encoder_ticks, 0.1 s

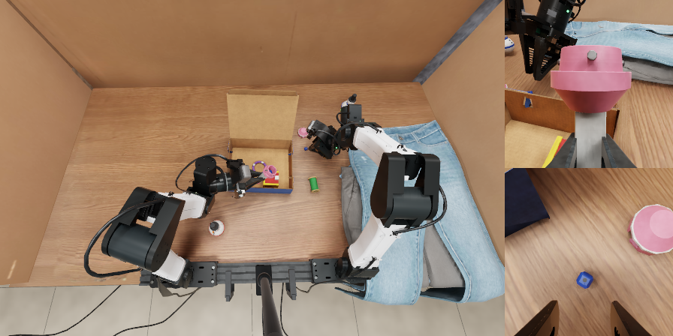R joints -3 116 74 -31 -27 -57, 427 -202 54, 29 44 -85, 84 -54 1, 30. L joints -18 102 28 53 59 18, 281 0 135, 17 -97 -18, -98 -17 0, 16. Camera 43 25 826, 36 0 -93, -3 -100 -1
2014,3367,2891,1692,1738,1398,30,1843,3210,2362,2654,2724,2253,16

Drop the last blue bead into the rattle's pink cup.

2011,3377,2889,1696,1746,1400,31,1843,3210,2362,2654,2724,2253,0
